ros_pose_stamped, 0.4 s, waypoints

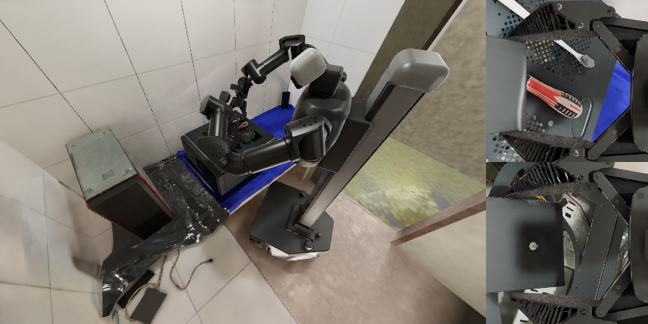R 468 -57 277, 2 67 -74, 100 -2 0, 84. L 469 -36 277, 0 -63 -78, -100 0 0, 90. Camera 15 706 944, 29 -58 -76, -89 -45 1
right_pose: {position: {x: 0.4676, y: -0.0566, z: 0.2767}, orientation: {x: -0.668, y: -0.652, z: -0.258, w: 0.250}}
right_gripper: {position: 0.0840}
left_pose: {position: {x: 0.4689, y: -0.0362, z: 0.2774}, orientation: {x: 0.667, y: -0.666, z: 0.236, w: 0.236}}
left_gripper: {position: 0.0902}

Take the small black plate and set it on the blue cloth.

right_pose: {position: {x: 0.4672, y: -0.0565, z: 0.2767}, orientation: {x: -0.668, y: -0.652, z: -0.258, w: 0.250}}
right_gripper: {position: 0.0663}
left_pose: {position: {x: 0.4685, y: -0.0347, z: 0.2822}, orientation: {x: 0.668, y: -0.666, z: 0.234, w: 0.236}}
left_gripper: {position: 0.0924}
